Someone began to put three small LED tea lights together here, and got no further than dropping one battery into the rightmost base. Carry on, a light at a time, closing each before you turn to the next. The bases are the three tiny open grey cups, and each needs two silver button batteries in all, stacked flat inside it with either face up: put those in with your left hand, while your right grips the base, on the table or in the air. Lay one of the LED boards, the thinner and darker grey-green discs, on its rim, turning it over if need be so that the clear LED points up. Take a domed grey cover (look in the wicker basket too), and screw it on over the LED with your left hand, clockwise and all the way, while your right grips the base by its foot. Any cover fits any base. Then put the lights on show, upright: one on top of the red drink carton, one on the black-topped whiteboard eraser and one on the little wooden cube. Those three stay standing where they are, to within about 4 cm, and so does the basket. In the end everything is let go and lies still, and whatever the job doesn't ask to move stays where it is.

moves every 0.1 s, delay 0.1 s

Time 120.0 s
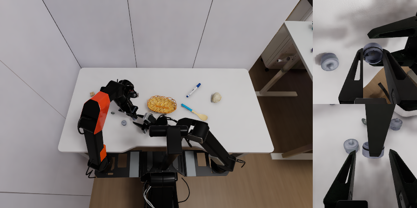C562 R465725348412517544545500590044 L465724347535592483583461461026

R509498494 L503499498507501514490
R511496492 L504497499510501517490
R511497492 L505496498511502517490
R510498493 L505496498509502516490
R506499495 L504497498506502510490
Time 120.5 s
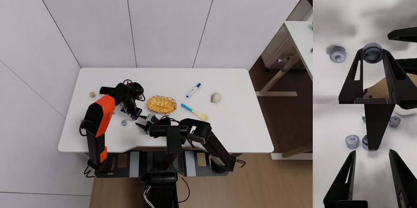C562 R469724346412517544545500590044 L464724347508600495590490458026

R503499496 L504498499503501505490
R501499497 L502500499
R501499498
hold
hold
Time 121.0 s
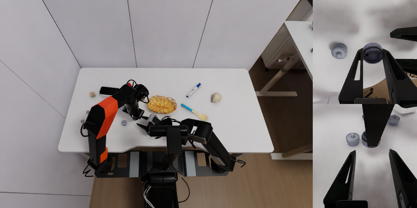C562 R471724345412517544545500590044 L465723347501600499590498457026

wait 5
R494501504
R487502508
R485503509
R487505509
R491503507
R495502505
